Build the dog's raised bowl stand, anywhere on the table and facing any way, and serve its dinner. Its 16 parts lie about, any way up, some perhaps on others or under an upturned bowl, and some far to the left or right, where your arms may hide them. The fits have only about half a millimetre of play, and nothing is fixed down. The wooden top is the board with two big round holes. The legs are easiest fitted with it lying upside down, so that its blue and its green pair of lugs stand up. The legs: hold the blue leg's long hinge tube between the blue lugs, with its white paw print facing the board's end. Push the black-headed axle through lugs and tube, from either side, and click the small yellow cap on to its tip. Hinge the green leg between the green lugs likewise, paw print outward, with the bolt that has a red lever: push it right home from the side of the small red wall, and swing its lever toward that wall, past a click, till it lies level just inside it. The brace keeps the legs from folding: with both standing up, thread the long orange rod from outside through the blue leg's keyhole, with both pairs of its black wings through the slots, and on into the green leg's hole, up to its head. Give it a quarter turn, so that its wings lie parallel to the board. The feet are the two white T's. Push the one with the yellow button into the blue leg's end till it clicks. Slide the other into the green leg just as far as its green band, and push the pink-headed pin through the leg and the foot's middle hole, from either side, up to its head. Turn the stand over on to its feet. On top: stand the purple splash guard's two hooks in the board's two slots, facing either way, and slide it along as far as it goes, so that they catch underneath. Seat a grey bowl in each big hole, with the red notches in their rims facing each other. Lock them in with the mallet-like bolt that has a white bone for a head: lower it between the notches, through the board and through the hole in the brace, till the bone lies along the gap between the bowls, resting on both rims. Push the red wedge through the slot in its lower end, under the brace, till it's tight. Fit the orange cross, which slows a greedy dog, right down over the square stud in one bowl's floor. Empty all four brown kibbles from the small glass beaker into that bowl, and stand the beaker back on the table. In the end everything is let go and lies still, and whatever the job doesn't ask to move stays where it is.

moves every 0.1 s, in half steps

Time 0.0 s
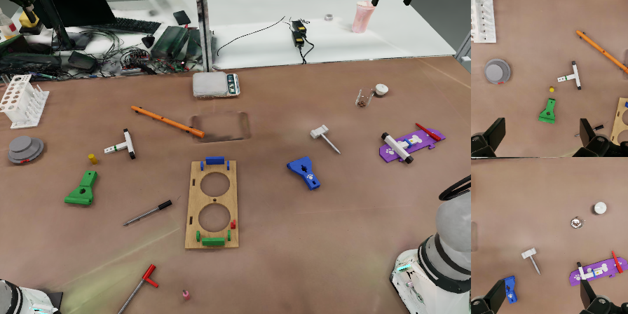C552 R608601459496599510599503510088e625552336 L365599432506600498599494514088e363552316

R478512486500496500460 L504528498497502501460
R458524472500492500460 L509556494497504501460
R438536456500486500460 L511584491494506501460
R427540447501482498474 L515600488496508502470
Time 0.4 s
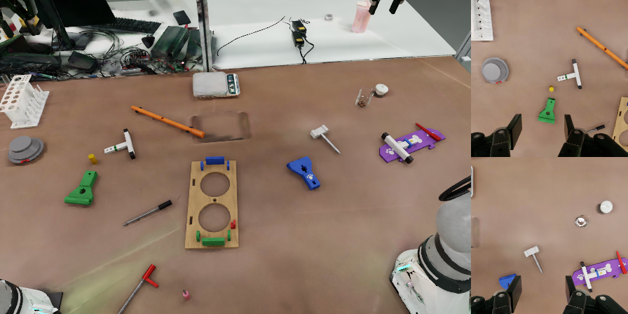C552 R602605457495600508599503514051e624551335 L366606432507600496599494513051e363552316

R425540436501480498490 L513604484496508502487
R447526443503484499500 L508578484498508503494
R452524442504484498500 L508574481496510502500
R452526442504482498500 L506574480497512505500
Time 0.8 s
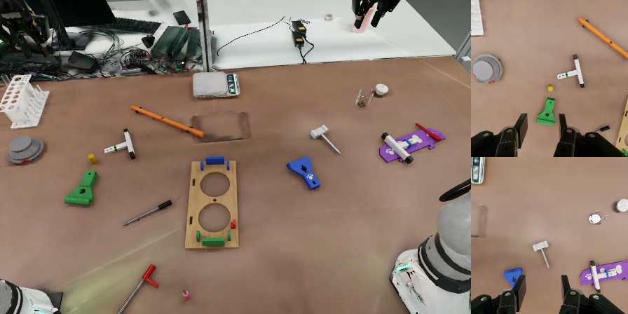C552 R592610451495600507598503522046e623550331 L368620431507599492599494511041e364552316

R444532439504478498500 L508582481497512505500
R455526449504482498500 L505568484497510505500
R453528447504480498500 L507572483497512505500
R452530446503478499500 L504576486495514504500
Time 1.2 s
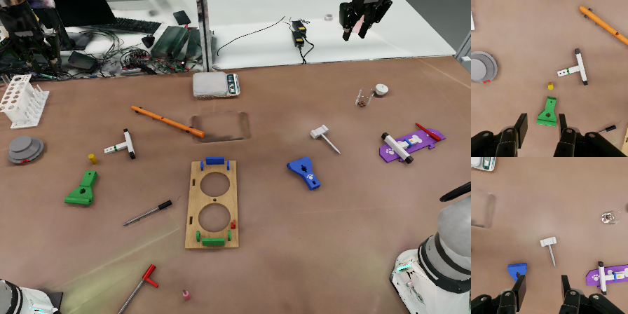C552 R583616445496600506595502530046e622550327 L370631429505599489600496508041e364552316

R444534444503476499500 L506588487495514504500
R454526450504480501500 L504572491497512505500
R449526450504478501500 L506578492495512504500
R447526446504476501500 L507580490495514504500
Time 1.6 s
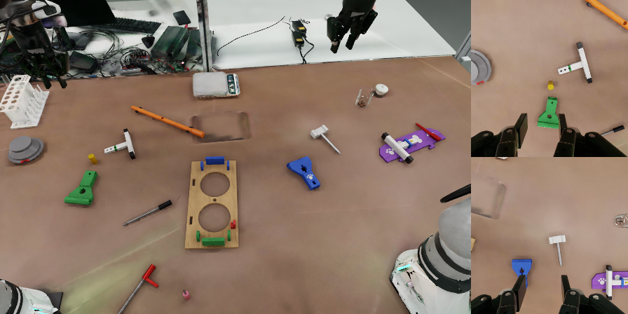C552 R575621439496600506592501540046e622549324 L372642427504599485600496504041e364553318

R440530441503474499500 L507588490495514504500
R452524449503478499500 L506572492497512505500
R449524450503478499500 L506576492495512504500
R449526450503476502500 L507578490495514504500
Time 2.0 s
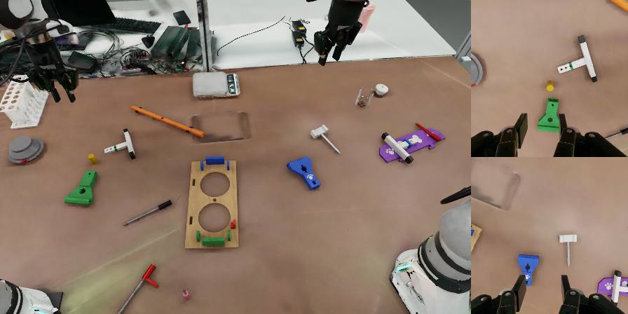C552 R566626433497600505587501549046e621549322 L373654426503598481600497500041e364554322

R443530445503472502500 L507586490495514504500
R454524453503478502500 L506570492497514505500
R450524448502476501500 L506574492495512504500
R446526448502474501500 L506578492496512502500
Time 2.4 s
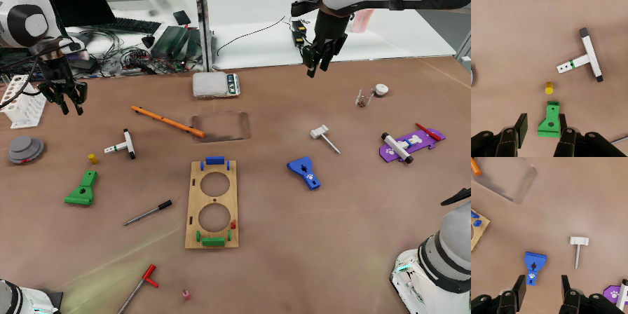C552 R558631427497600504581500559046e620549321 L375666424501597478600498496041e364556326

R439530443502472501500 L505588489496514502500
R450524452502478501500 L503572492498512503500
R450526452502476501500 L503576488498512503500
R446528455501474503500 L503578488498512503500
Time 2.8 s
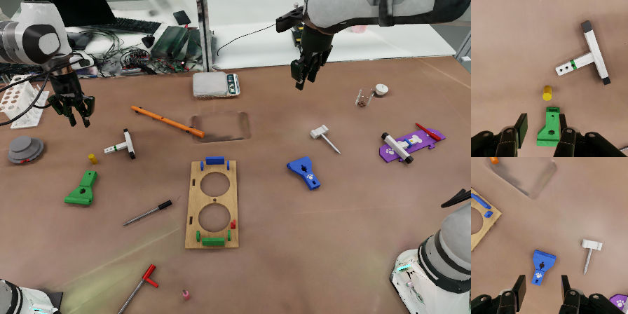C552 R550636420497600504573499568046e619549320 L376678423499597475600499493041e364559331

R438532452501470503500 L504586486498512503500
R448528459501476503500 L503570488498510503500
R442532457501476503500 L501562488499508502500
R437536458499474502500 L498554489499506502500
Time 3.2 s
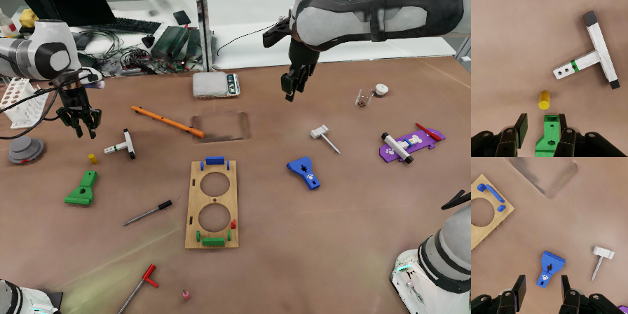C552 R543639414497600504565499576046e618549320 L377688421498596473600499490041e365561335

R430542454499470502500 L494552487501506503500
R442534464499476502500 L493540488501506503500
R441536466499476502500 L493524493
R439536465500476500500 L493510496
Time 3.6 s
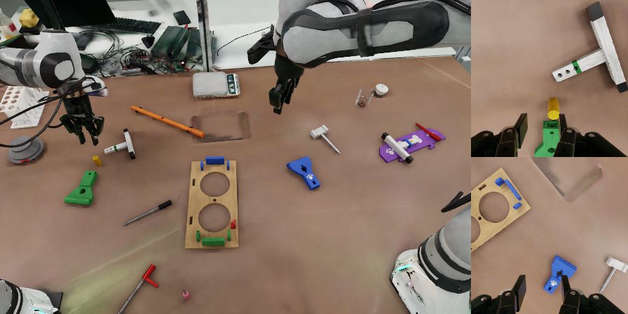C552 R533645407497600503555499584046e616550322 L377695419498596472599499489041e364563337

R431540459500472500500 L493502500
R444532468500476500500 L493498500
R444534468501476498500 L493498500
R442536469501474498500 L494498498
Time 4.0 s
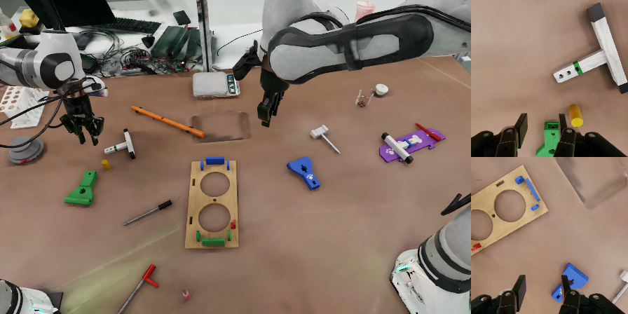C552 R524651400497600501545501589046e613550324 L377695420497596473599500489041e364563337

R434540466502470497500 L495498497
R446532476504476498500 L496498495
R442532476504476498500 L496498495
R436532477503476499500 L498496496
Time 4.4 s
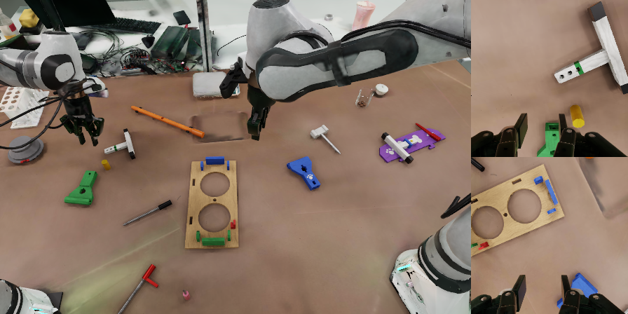C552 R517656394498600500536501593046e610551326 L377695419497596473599500488041e365563337

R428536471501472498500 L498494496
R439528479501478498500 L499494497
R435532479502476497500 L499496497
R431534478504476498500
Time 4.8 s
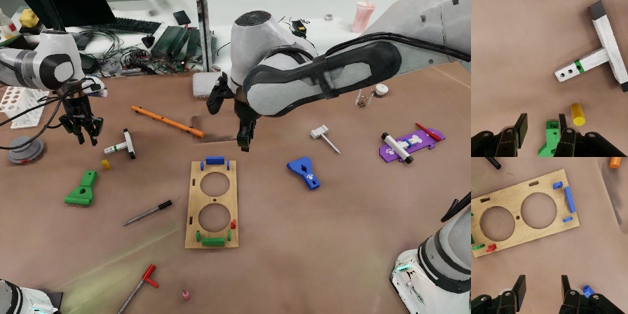C552 R509662388499600500525501597046e606553330 L376695419496596473599500488041e365563337

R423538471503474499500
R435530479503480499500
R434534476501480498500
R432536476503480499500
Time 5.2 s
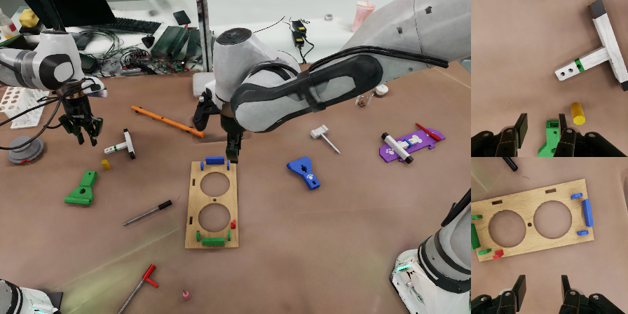C552 R501667382499600499515501599046e601556334 L376695419496596473599500487041e365563336

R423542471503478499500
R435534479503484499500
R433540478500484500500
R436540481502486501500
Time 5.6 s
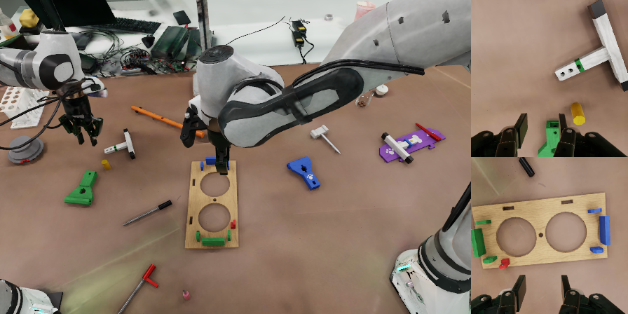C552 R493674377500600499506501600046e595559338 L376695419496596473599500487041e365563336

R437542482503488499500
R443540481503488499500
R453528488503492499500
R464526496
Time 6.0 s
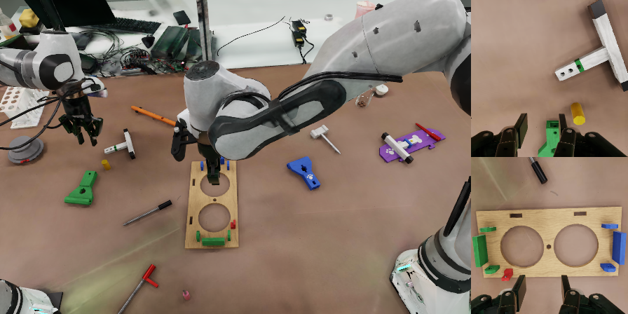C552 R487680373501600498499502600046e590563341 L376695419496596473599500487041e365563336

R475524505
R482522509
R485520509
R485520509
